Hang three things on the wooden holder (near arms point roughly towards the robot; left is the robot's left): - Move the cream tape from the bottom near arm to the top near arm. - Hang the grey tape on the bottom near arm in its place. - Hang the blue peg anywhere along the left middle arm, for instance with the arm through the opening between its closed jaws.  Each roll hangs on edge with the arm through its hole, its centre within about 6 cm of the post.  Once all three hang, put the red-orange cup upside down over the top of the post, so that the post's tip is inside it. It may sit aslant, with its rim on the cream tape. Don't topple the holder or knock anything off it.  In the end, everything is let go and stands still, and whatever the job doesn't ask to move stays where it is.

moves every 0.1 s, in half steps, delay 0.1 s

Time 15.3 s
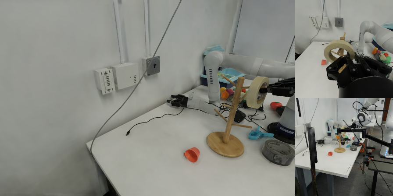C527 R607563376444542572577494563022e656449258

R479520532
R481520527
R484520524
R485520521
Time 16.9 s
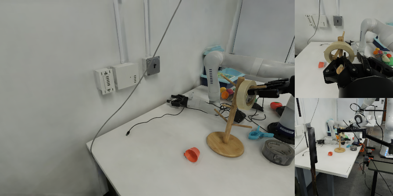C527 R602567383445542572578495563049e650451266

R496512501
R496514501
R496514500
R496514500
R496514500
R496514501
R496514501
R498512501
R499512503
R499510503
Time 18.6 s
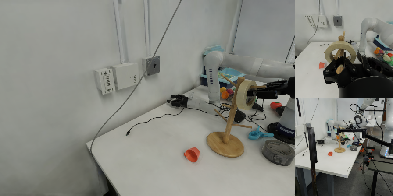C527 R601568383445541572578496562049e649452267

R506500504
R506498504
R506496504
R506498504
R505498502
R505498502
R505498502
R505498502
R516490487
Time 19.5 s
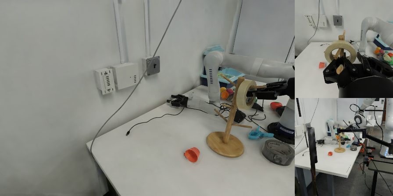C527 R601569383445541572578496562049e649452267

R527482472
R541470447
R550458426
R549454422
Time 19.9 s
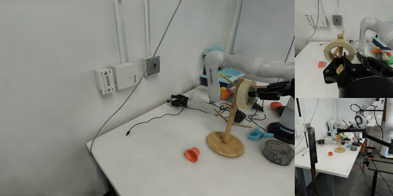C527 R604569382446542573579495561049e651451266

R560476424495494493500
R571502430488490487500
R572518443483488485500
R567540458479488485500
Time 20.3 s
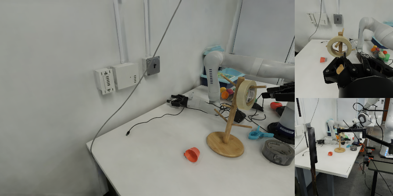C527 R612567374446545571577493563049e656449259

R559558470475488482500
R554574478475488480500
R540564486479492485500
R539574495478492483500
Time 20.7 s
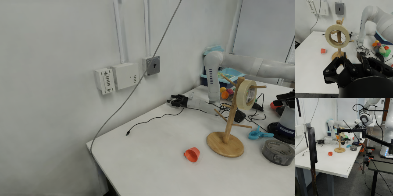C527 R619573370446554564573493568049e658449259

R541582501477492481500
R546592503474490478500
R539574506479492480500
R540576508477492479500
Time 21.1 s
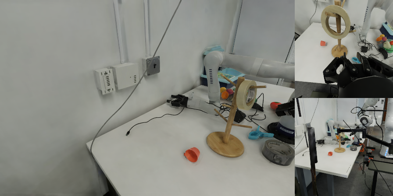C527 R624583369447564556569494572049e654451265

R544580508476492477500
R549588510475490476500
R540568510480494482500
R546572512479494480500
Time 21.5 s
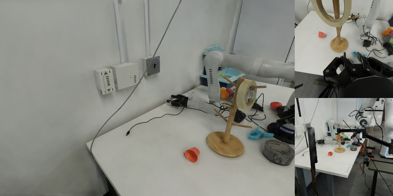C527 R628594369451574546564495577049e650454274

R548572513479492480500
R553572513478492478500
R544556513484494483500
R540552514485496484500
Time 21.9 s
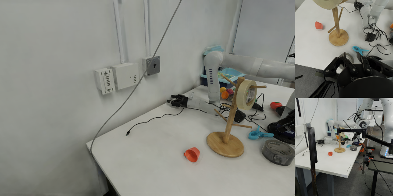C527 R634606370456582535560498580049e646459283

R535544512488496486500
R533538513488498487500
R532532511491498489500
R530526510491498489500
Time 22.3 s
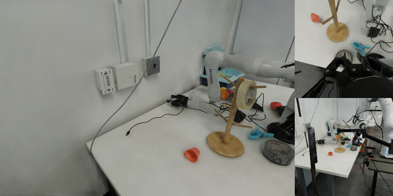C527 R637613370459586529558500582049e644463288

R525516509494498490500
R523514508494500491500
R520514507495500493500
R520516507495500493500
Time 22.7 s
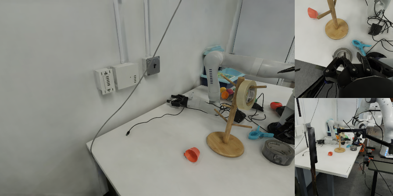C527 R639616371461588527557500582049e642466291

R522516506495500493500
R519514505495500493500
R517508506495500493500
R515502505496500495500
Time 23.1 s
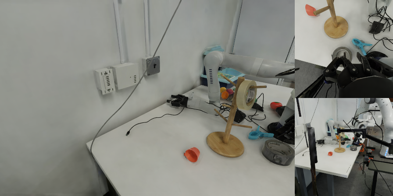C527 R640618371462589526556500583049e642467292

R515498505
R515496505
R514496503
R514496503
R514496503
R514496503
R514496503
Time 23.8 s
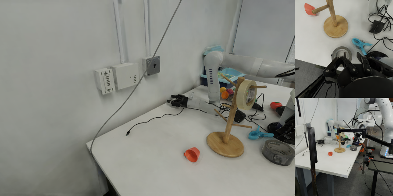C527 R640619372462589525556501583049e641468293

R510496503
R507498501
hold
hold
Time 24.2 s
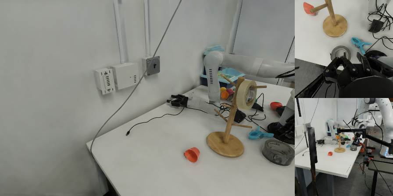C527 R642618372463590524556501583049e642468293

hold
R501518497
R501536497
R501554497
R500568500
R497566503
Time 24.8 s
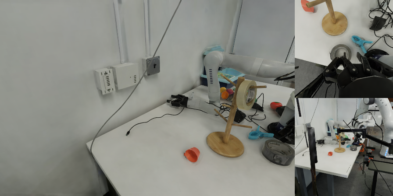C527 R642621371464590523557501582049e641469294

R493558505
R492546507
R491538510506498504500
R491524510506498504500
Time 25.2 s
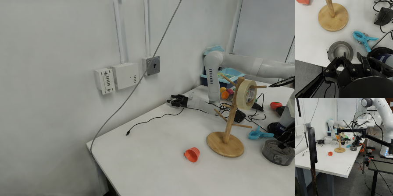C527 R643631370466591522557501582049e638476299

R490512508506498504500
R490504508504498505460
R488500507505498507460
R489498504505498507460
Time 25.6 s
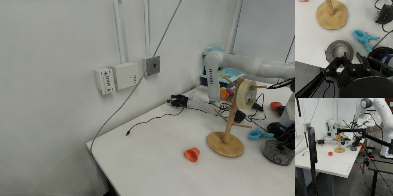C527 R643633371466591523557500582040e638478301

R489500504505498507465
R491500504504500505476
R491500504504500505483
R491500504504500505483
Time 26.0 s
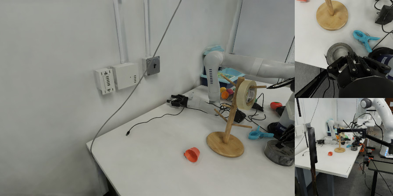C527 R643633371466591523557501582018e638478301

R491500504504500505483
R491500504504500505490
R491500504504500505490
R490500502504498505490
R490500502
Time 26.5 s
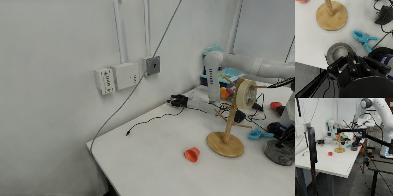C527 R643633371466591523557500582018e638478301

R489478500504498505490
R488456498507498506490
R478428487517496515490
R469402476529494523490
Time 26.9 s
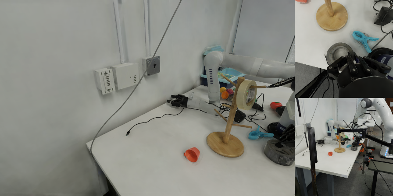C527 R643632372465590525557500582018e639477301

R464390463537492533490
R465384456542492535490
R466390458545494536490
R467396461544494534490
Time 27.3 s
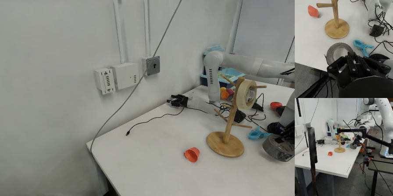C527 R638622370453580537554493584018e643470295

R466404464544494534490
R466410468544494534490
R465416471543494532490
R465422473543494532490
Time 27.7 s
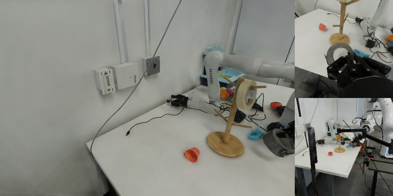C527 R633611367439561550553485584018e649464291

R464426474543496532490
R462428474543496532490
R461436473541496531490
R458444471541496531490
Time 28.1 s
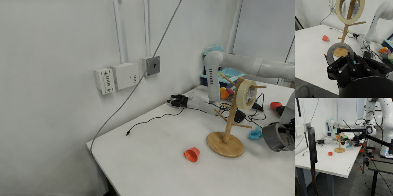C527 R627601365428538559553475581018e653464292

R456456470537496528490
R458468471531498524490
R464478476523498521490
R468484480520498518490
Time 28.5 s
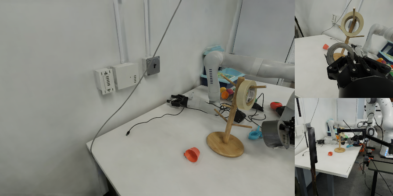C527 R621594362423516562555467577018e654468296

R472486485515498516490
R477488490513498512490
R478490494511500511490
R480494499510500509490
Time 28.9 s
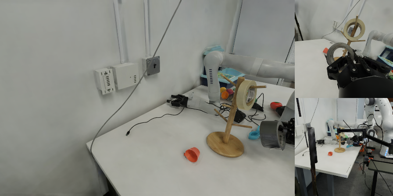C527 R617593360421505562556465575017e654472300

R479496502508500510490
R482500503507498508490
R486500502505498507490
R492500501
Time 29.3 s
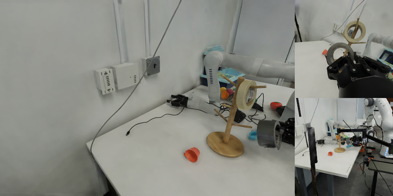C527 R614593360421500561557463573017e653475303

R496498500
R497496497
R497494497
R496494495
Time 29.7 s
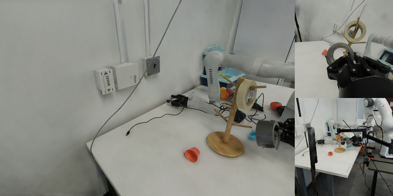C527 R614593361421499561557463573017e653476304

R496494495
R496494495
R496494495
R496496495
R497496497
R499498496
hold
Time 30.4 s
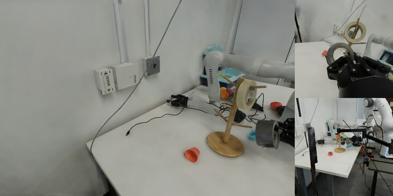C527 R614593360421498561557463573017e653476304

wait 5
R490508513
R481518527
R470530544
R463542558
R459550564
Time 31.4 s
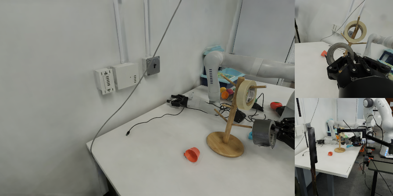C527 R612593362421497562558463572017e652477305

R459554564
R466548550495498498490
R470544544495498498490
R473540539494498496490
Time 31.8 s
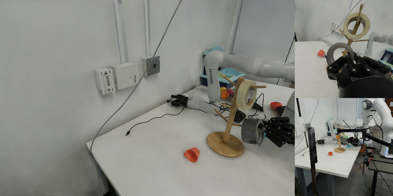C527 R607598370422496562559463572017e650483309

R474536536496496495490
R475530529496496495490
R478530526496496495490
R478530522494498496490
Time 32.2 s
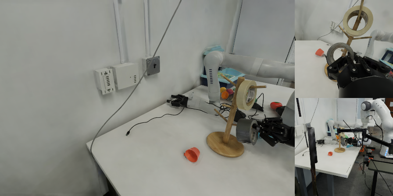C527 R605601374422496562559463572017e649486311

R480530521494498496490
R480530519494498496490
R480530519496498495490
R481530518496498495490
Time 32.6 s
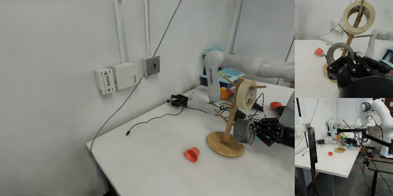C527 R604603376422496562559464572017e649488312

R484526515496496495490
R486522512496496495490
R487520510496496495525
R489516509496498495525
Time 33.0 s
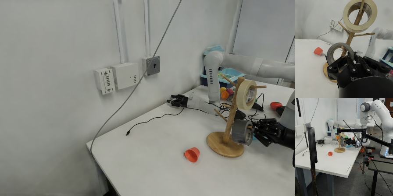C527 R603604377422496562559463572017e648490312

R488516507494498496525
R488516507494498496516
R489516504494498496506
R489516504496498495500
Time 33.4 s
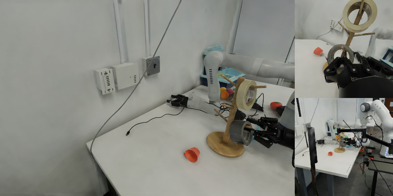C527 R603604377422496562559464572043e648490313

R490516506496498495500
R490516506496498495500
R489516504496498495500
R489516504496498495500
R489516504496498495500
R491518504496498495500
R491518504496498495500
R491516504496498495500
R493516505496498495500
R493516505496498495500
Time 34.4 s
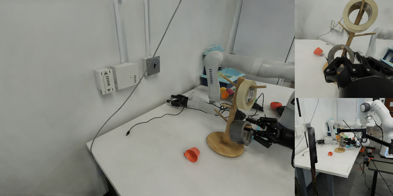C527 R602604377422496562559464572043e648490313

R493516505496498495500
R495516504496498495500
R495516504496498495500
R495514504
R497512503
R499512503
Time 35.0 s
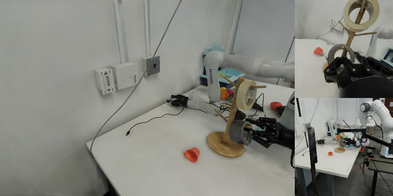C527 R602605378422497562559464572043e647490312

R499512503
R499512503
R499510503
R499506503
hold
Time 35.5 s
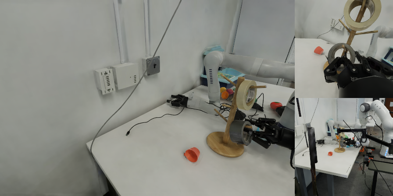C527 R602606378421498562558464573043e647490312

hold
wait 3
R515496483
R528490467
R547484446
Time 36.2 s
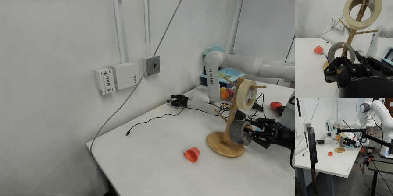C527 R602607378421499562558464573043e646490312

R558472429499498498500
R556464426
R559446427501496493500
R560430429501496487500
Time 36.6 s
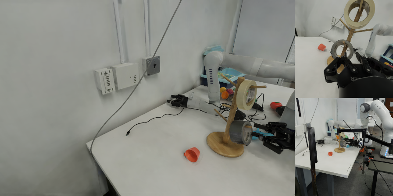C527 R610608371421502562557465574043e648489312

R560422430501496482500
R562412430499498477505
R562410430496498469505
R557408432494496468510
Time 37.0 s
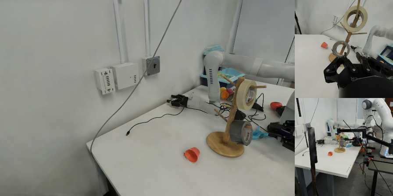C527 R620603365421509561554462575044e651481307

R551404434493496466506
R543406440492496469511
R538408444493496471507
R534410450491496471507
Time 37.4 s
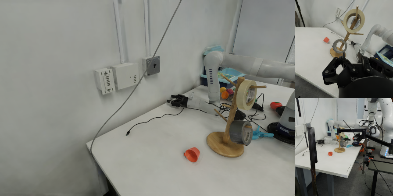C527 R632594359425529560545456578058e655462289

R533414452490496470500
R531414459488496466500
R530412462488494464500
R529410469484494461500
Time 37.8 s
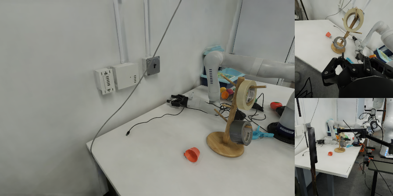C527 R639586356432547556537455581062e662451267

R529412475484494459500
R524418484483492457500
R518428491483492457500
R513442499484492459500
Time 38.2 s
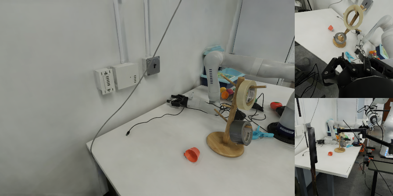C527 R645575355444566549526458587062e668447248

R509456505484492459500
R507468512482492462500
R511476517482492462500
R510482526481492463500
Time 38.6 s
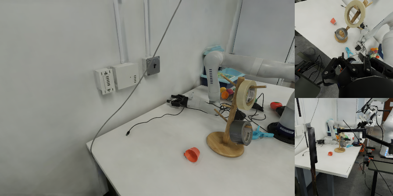C527 R646568358457581540516463591062e668447240

R511490532478492461500
R505502545473492459500
R497516553468490459500
R489534565464488458500
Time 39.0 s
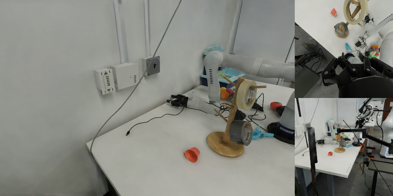C527 R646564363471589534508467594062e664447241

R487548574462488459500
R492548559468490470500
R492558561470488473500
R492564559471488475500
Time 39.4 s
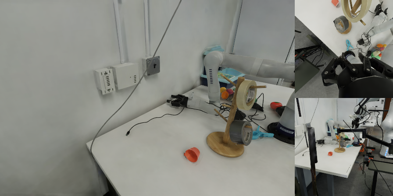C527 R641567373488597520499480598062e659448256

R493560552472488479500
R489568552474486483500
R484576552476484484500
R483580550477484486500
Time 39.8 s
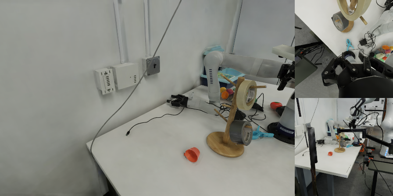C527 R638574382496599511494489599062e656453272

R482588546478482489500
R482592542480480493500
R484596536481480495500
R493576525483480494500
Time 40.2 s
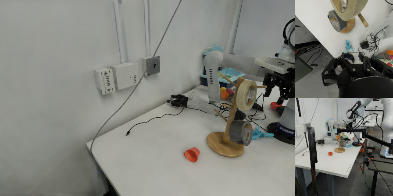C527 R633586389498600504489495599062e653460285

R497578519486480497500
R496582512487478501500
R496590510489476504500
R497576508491478506500
